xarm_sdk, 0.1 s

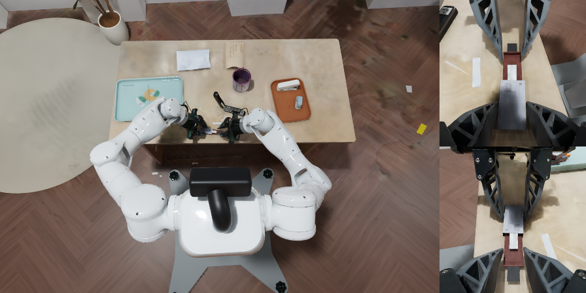R 401 -1 26, 10 71 -70, 99 -14 0, 23. L 412 76 13, -8 -59 -81, -99 14 0, 30. Camera -39 -3 1189, 30 0 -95, -1 -100 -1
right.set_servo_cartesian([401.0, -1.1, 26.4, 179.6, -45.5, 82.4])
right.set_gripper_position(246)
left.set_servo_cartesian([412.3, 75.8, 13.1, -179.9, -36.4, -98.4])
left.set_gripper_position(327)

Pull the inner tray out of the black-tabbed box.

right.set_servo_cartesian([404.2, 18.8, 21.1, 179.8, -46.0, 83.1])
left.set_gripper_position(218)
